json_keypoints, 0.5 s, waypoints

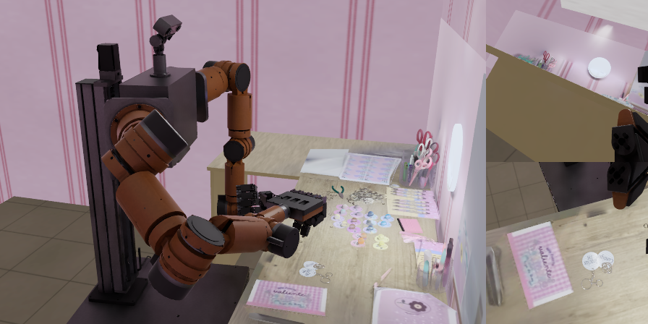R 497 -211 110, -16 15 -98, -89 -44 8, 51, tips -96 -73 150, -103 -124 153, -79 -143 151, -37 -90 44, -19 -109 35. L 407 119 10, 99 -11 -5, 0 -40 92, 36, tips -97 78 145, -94 112 147, -69 129 147, -37 91 42, -18 109 35. Base. Camera 584 -1640 856, -15 93 -34, 99 16 0
{"right": {"points": [516.3, -229.0, 226.7, 528.2, -195.6, 106.7, 465.0, -226.8, 112.6], "thumb": [-96.4, -72.6, 150.1], "index": [-102.9, -124.3, 153.0], "middle": [-79.0, -142.7, 151.4], "ring": [-36.7, -90.1, 43.8], "little": [-18.9, -109.0, 34.8]}, "left": {"points": [288.0, 132.2, 15.7, 407.2, 108.0, 35.2, 407.0, 130.0, -15.9], "thumb": [-96.6, 77.9, 145.3], "index": [-93.5, 111.7, 147.3], "middle": [-69.2, 129.1, 147.3], "ring": [-37.1, 90.6, 42.3], "little": [-18.2, 109.0, 34.7]}, "base": [0.0, 0.0, 0.000]}

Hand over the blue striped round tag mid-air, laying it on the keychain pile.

{"right": {"points": [515.4, -228.9, 228.0, 526.7, -195.7, 108.1, 464.5, -226.4, 113.9], "thumb": [-96.2, -72.4, 150.2], "index": [-102.6, -123.8, 153.0], "middle": [-78.8, -142.3, 151.4], "ring": [-37.0, -90.3, 43.2], "little": [-19.3, -109.2, 34.2]}, "left": {"points": [287.1, 133.0, 7.0, 405.1, 108.4, 31.9, 407.4, 129.3, -19.0], "thumb": [-96.6, 77.8, 145.4], "index": [-93.6, 111.6, 146.8], "middle": [-69.1, 129.0, 147.3], "ring": [-37.2, 90.7, 42.4], "little": [-18.4, 109.2, 34.7]}}
